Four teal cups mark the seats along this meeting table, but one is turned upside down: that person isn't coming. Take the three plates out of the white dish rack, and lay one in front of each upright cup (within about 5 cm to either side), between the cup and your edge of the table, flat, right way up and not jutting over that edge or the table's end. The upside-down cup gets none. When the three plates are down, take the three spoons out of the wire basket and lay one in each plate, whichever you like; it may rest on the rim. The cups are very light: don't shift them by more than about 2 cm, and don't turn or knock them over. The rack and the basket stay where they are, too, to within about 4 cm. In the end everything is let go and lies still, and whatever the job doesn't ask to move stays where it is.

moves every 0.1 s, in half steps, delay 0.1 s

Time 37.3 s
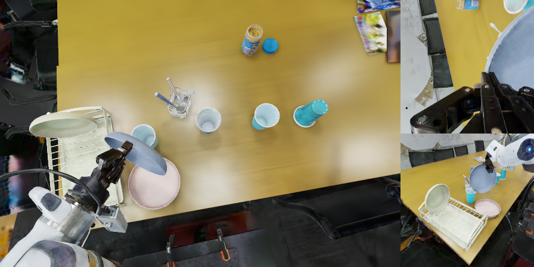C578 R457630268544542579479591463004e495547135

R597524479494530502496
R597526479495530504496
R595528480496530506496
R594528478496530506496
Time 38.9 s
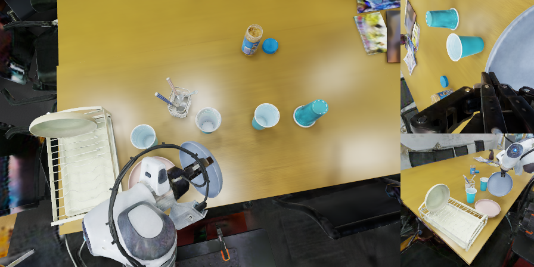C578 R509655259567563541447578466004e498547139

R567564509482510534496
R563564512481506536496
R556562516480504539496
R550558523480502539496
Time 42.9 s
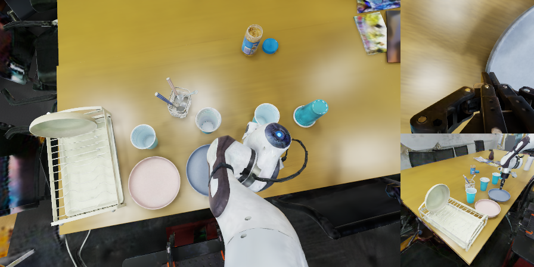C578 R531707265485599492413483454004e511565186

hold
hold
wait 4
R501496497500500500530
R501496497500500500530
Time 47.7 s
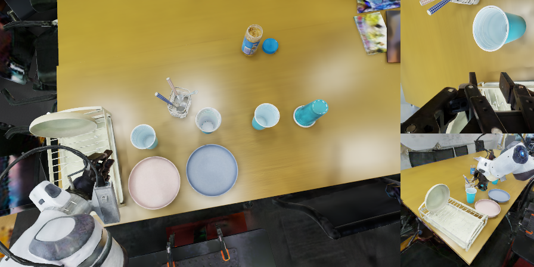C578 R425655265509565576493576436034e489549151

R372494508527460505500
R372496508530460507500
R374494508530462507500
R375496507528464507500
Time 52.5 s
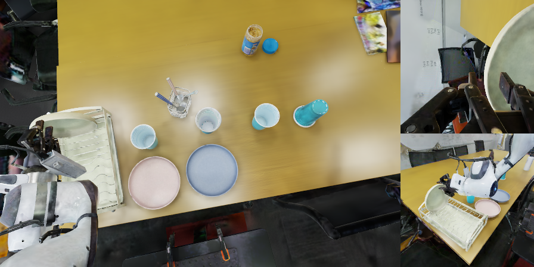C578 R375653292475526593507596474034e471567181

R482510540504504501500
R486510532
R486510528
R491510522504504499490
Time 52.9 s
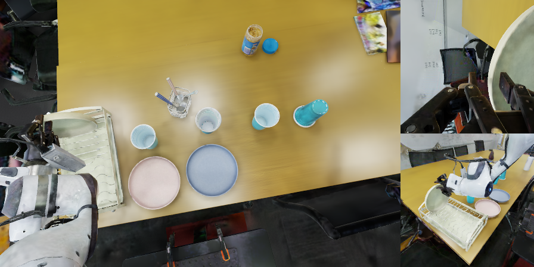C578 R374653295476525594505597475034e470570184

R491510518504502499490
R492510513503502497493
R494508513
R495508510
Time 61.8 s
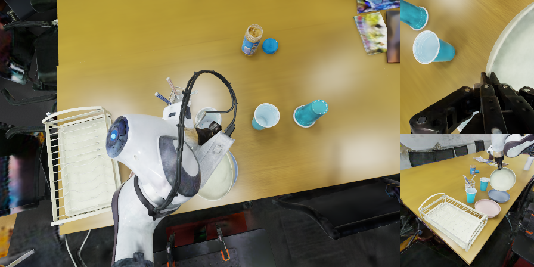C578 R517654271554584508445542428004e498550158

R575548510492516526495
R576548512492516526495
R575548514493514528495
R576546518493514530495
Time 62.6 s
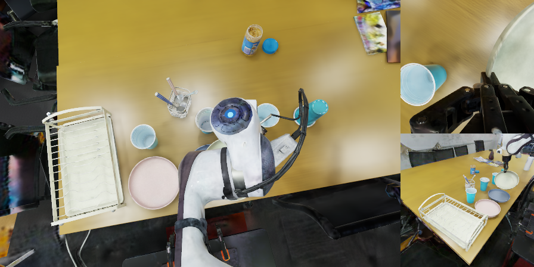C578 R542665269528596497426520436004e506553165

R579550526492506537495
R579550528492504537495
R579550528491502535495
R578550524489500536495
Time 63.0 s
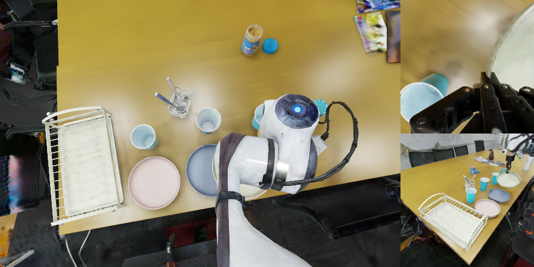C578 R555670270511599495422506438004e512556171

R575550521488500534495
R575550521488498534495
R575552521489498529495
R574554523490498527495
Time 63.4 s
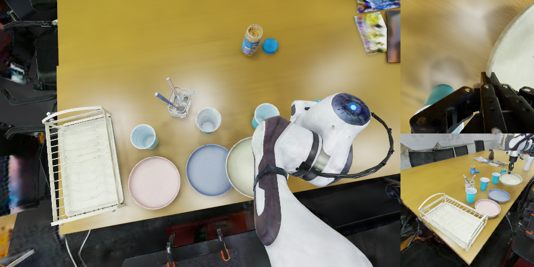C578 R568676270496600493422493438004e519562178

R570560525491498524495
R566566526493496522495
R558574527493496517495
R552580527494498513495
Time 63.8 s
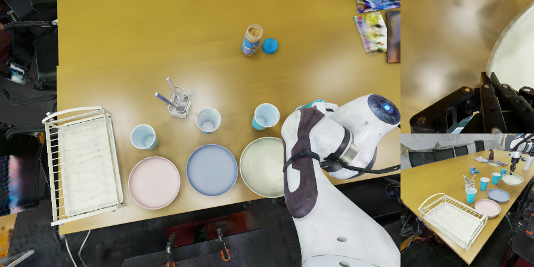C578 R580683271489599491423486438004e527570185

R536582526493498511495
R526582525495498510495
R513576525494498508495
R507570525496500508495
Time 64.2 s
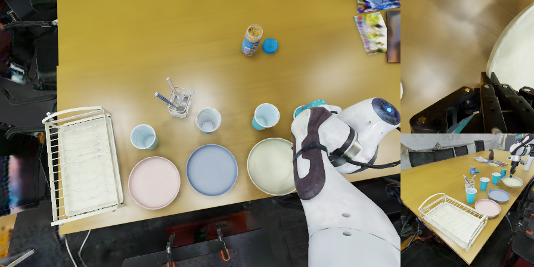C578 R586693272488599490423484438004e532577190

R500564525498500507495
R498560524498500507495
R495554523
R495550523
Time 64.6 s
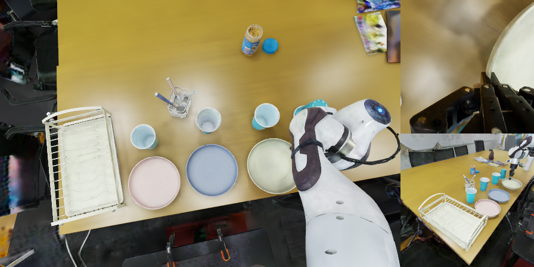C578 R587700273487598488424482438004e534582193

R495540521
R493538522
R492536520
R492532520
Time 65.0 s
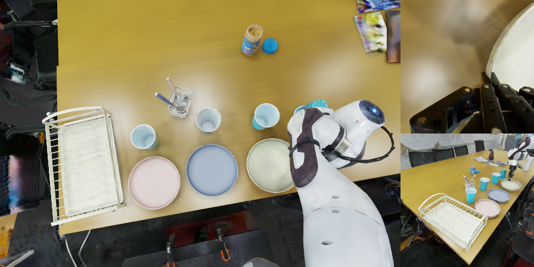C578 R587703274487598488424482438004e535584195

R491534518
R491534518
R491536518
R491536518
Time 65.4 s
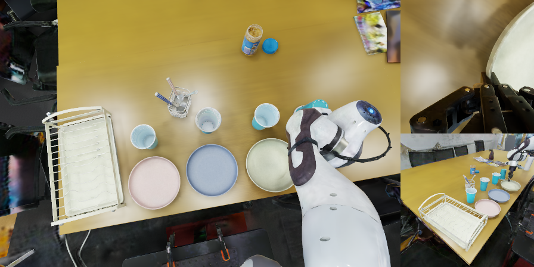C578 R587705274486598488424482438004e535585195

R491532516
R491528516
R493522515
R493520515
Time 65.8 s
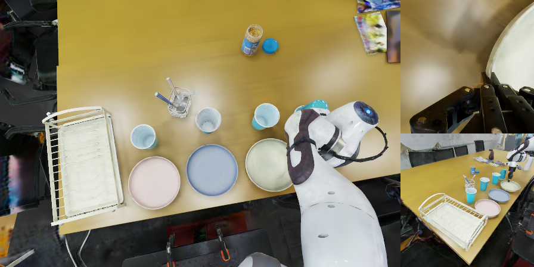C578 R587706275486598488424482438004e535586196

R493520515
R492520513
R493520511
R494514508
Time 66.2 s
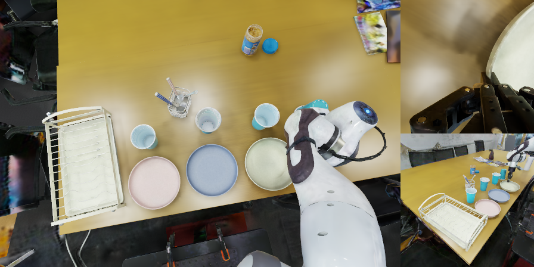C578 R586708276485598489424481438004e536588196

R497506503
hold
R499494498
R499494496
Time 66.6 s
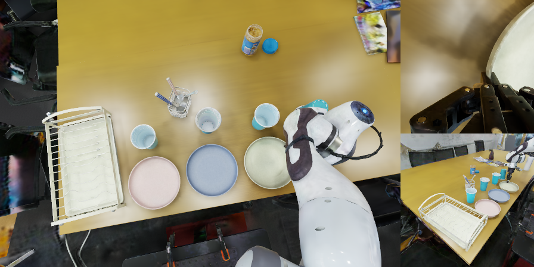C578 R586709277485598489424481438004e536589197

R496494495
R496496493
R496498495
R497498497
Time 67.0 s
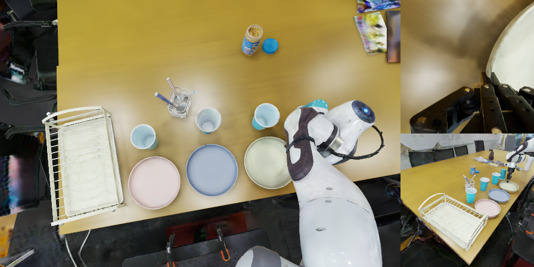C578 R586709277484598489424481438004e536589197

R497498497
R499498498
hold
R499496498500500500529
R499496498500500500529
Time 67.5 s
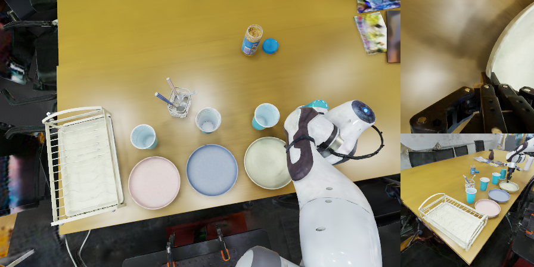C578 R586709277484598488424480438006e536589197

R499496498500500500528
R499494498500500500518
R499478498500500500510
R500460500
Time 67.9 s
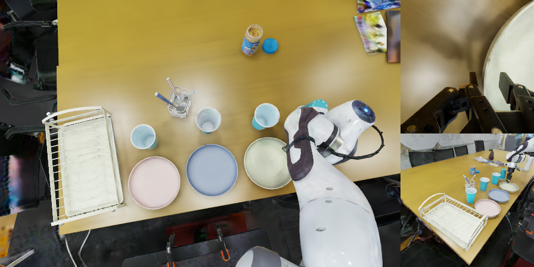C578 R586708277484598488424480438034e536588197

R496426501502498499500
R493398504
R476382510505494502500
R458376514506490504500
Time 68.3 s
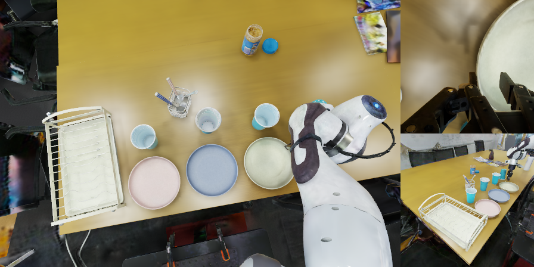C578 R585696278483598490425481437034e534584194

R441396518509488507500
R433418519509486507500
R426444517510486509500
R420462515510486509500
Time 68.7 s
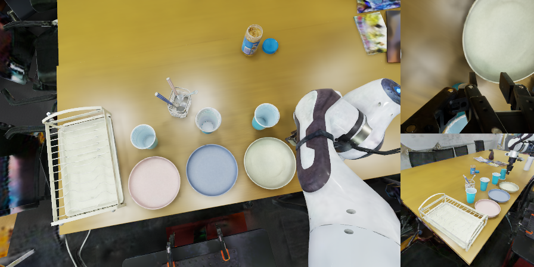C578 R577680283480598493430481431034e531577190

R417472516510486509500
R414476515509486507500
R412476515509486507500
R412476515509486507500
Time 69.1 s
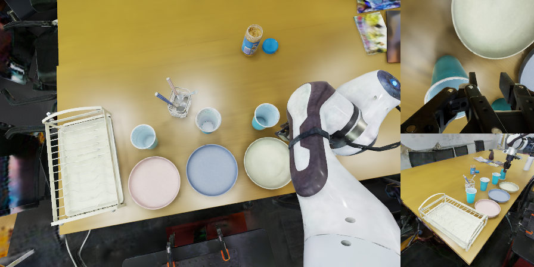C578 R565675287475597497437481425034e528574189

R413476517511486507500
R415476517511486507500
R415478519511486507500
R415478519511486507500
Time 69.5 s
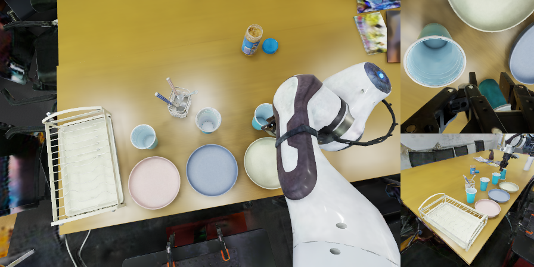C578 R551670291470595499444482419034e525571187

R416482520513486506500
R416484520513486506500
R417486522513486506500
R417490524512488504500
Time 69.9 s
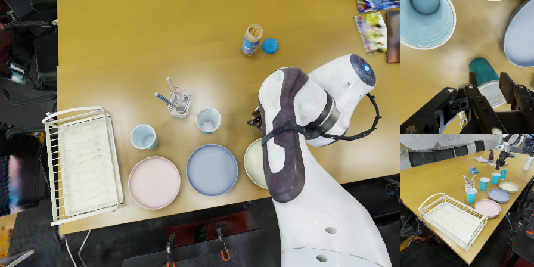C578 R538665295464593502452483414034e523569187

R418494526512488504500
R418496526514488504500
R417500529515488506500
R417502531515490506500
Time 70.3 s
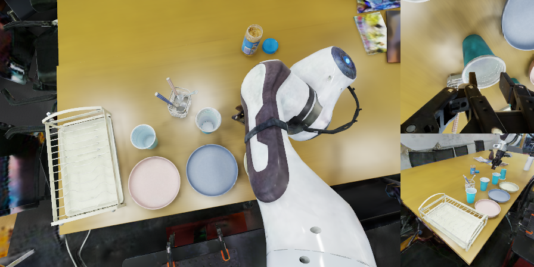C578 R524663300459591503460485409034e520569187

R419506530515490506500
R420510532515490506500
R418514532515490506500
R419516534515490506500
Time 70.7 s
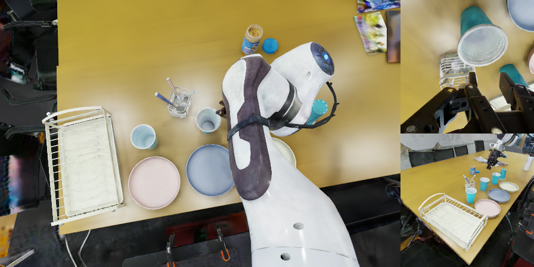C578 R511661303454589505468489406034e518568188

R418520539515490506500
R419524541515490506500
R418528543512490504500
R418528545512492504500
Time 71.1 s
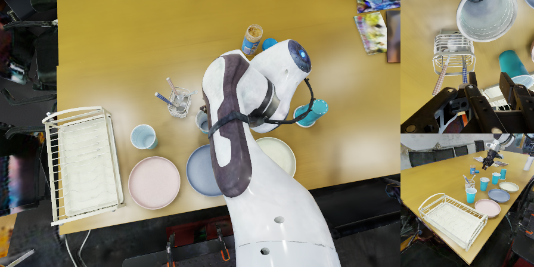C578 R498660307450586506475493403034e516569189

R418526550511494502500
R417524554510496503500
R420522555509498501500
R426522555506502500500
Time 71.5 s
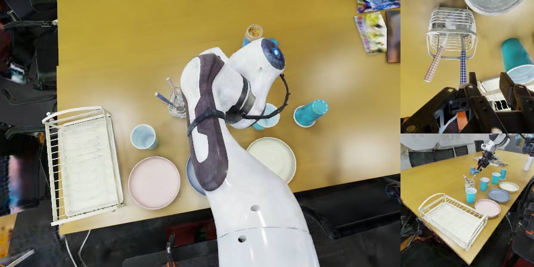C578 R484661310448585506481496402034e513571192

R449522547504504501500
R456520545502508499500
R463520545502510499500
R472520541501510497500
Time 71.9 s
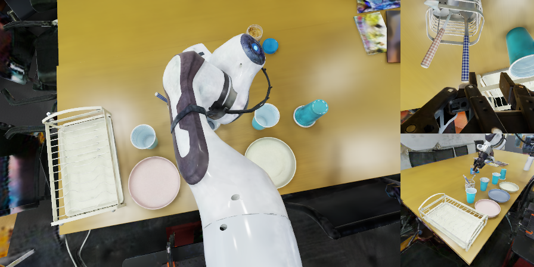C578 R476662313447584507483497402034e511573194

R471520538501510497500
R473522537501510497500
R476522536501510497500
R481528532499510496500
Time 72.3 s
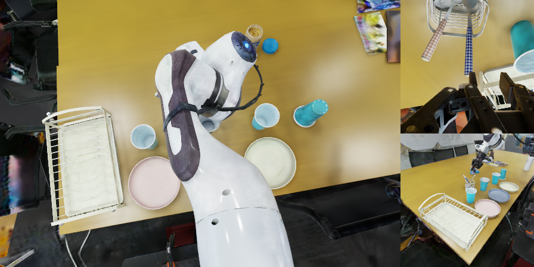C578 R472662315446584507483497402034e510574196

R487532530499510496500
R493536528501510496500
R496538527501508496500
R496540527501508496500
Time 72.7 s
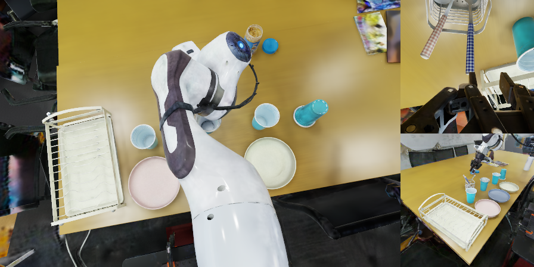C578 R470663316446584507482497402034e509575197

R498534524501508496500
R498530526501508496500
R500524525502508495500
R500522525502508495500
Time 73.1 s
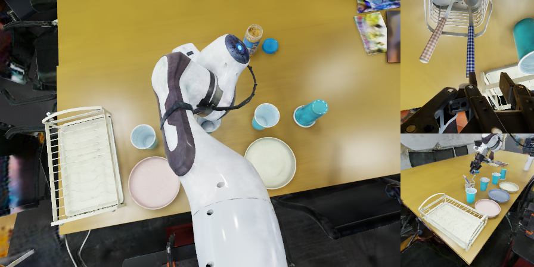C578 R470665316446584507482496402034e509576197

R500520523502508495500
R499520522501508496500
R500520517501506496500
R503516514499504496500
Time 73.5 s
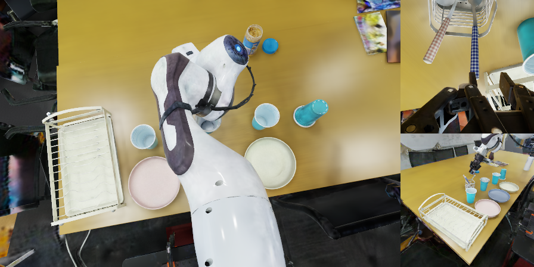C578 R469666318446584509480497402034e509577198

R505510509
R508504504
R507498502
R504498499
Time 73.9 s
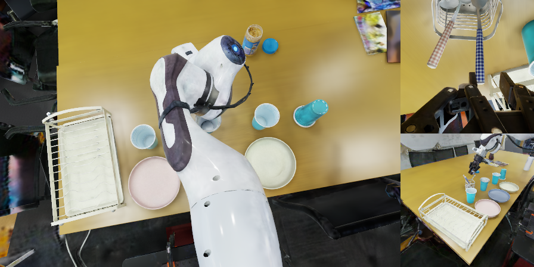C578 R469668320448585509478497402034e509578199

R501498496
R498498494
R498500494
R500500494
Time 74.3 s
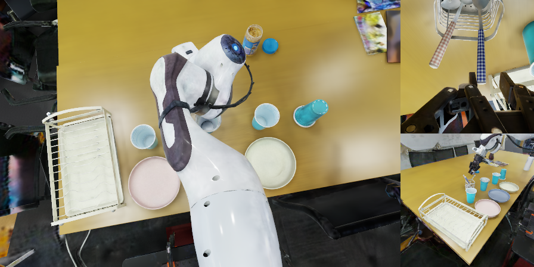C578 R469668320448585509479498402034e509578199

R501500496
R502500495
R501498496
R500498494
R500498494
R491518499
R480536503
R470556506
R464570512
R466568518
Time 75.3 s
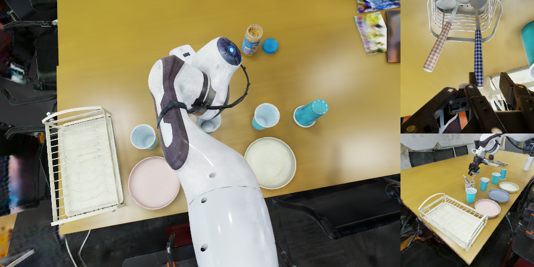C578 R466673319448585507480496402034e508580201

R469562521
R476546523506502498500
R483534523506502500500
R491520522506502500466
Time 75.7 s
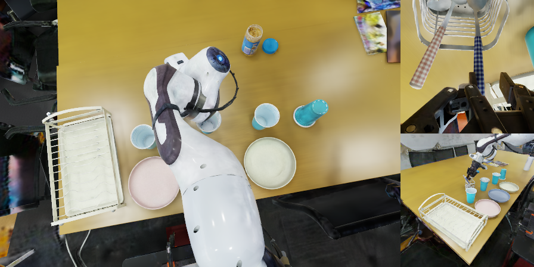C578 R462681319448585506480495402034e506583203

R497510522506502500466
R499506522506502500469
R501504521506502500478
R500504519506502500486
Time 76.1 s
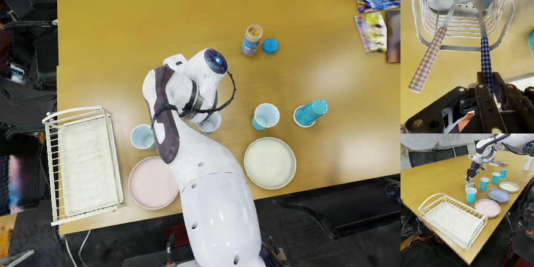C578 R461682319448585507480496402014e506584204

R500506517506502500486
R499504515504502501486
R498504511
R498502507
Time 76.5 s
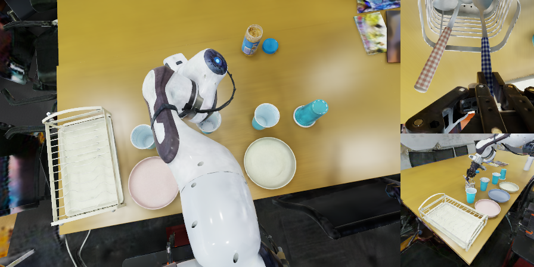C578 R462682321448585509479497402014e506584204

R497502503
R496502501
R494490500
R492478501
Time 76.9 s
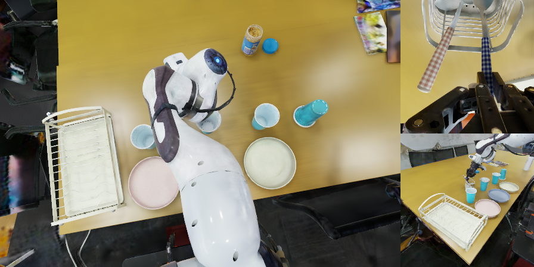C578 R462682322448585509479498402014e506585204

R488456502
R485436501
R482408498
R484384491
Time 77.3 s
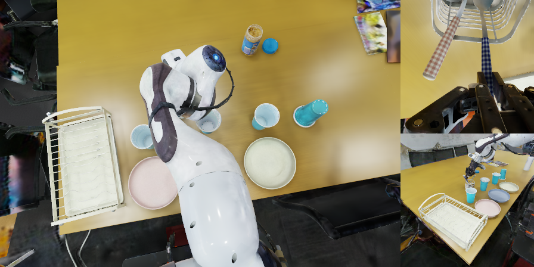C578 R459677325448584512479501402014e505584204

R486374484493500498490
R490372478493500498490
R493388475491500499490
R497406473491500499490
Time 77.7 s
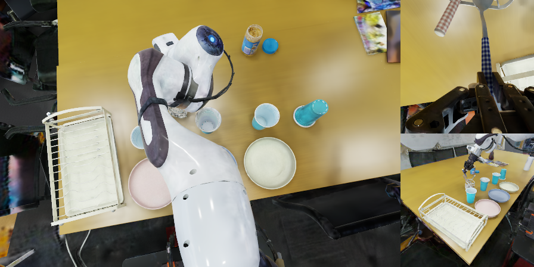C578 R456661326447584513479501402014e504581202

R502438474490500497490
R504464475490500497490
R504480475490500497490
R506488475491500499490
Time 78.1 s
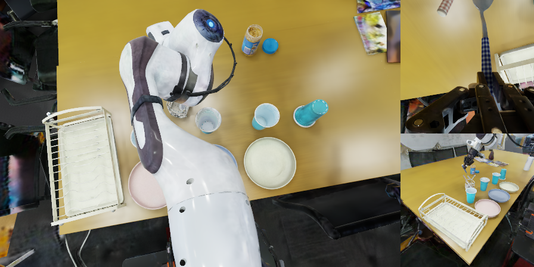C578 R456654326447584512479501402014e504579201

R506488475493500498490
R506488475493500498490
R505486479493500498490
R507488483
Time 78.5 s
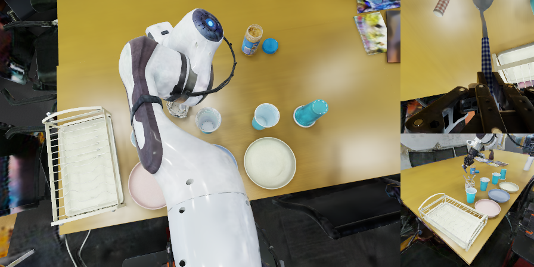C578 R456654324448585510479499402014e504579200

R506492487
R506496492
R502502495
R501506496
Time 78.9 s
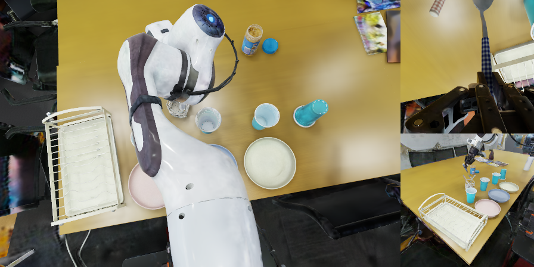C578 R457652323448585509479498402014e504578200

R499506496
R499504498
hold
hold
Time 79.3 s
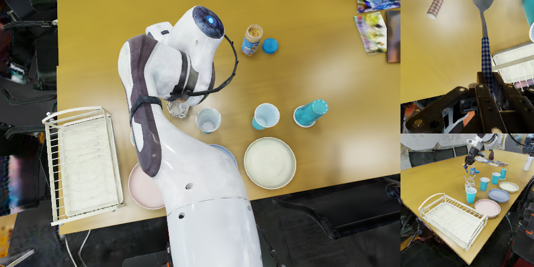C578 R457653322448585509479497402014e504578199

hold
hold
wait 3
R511498483
R522492465
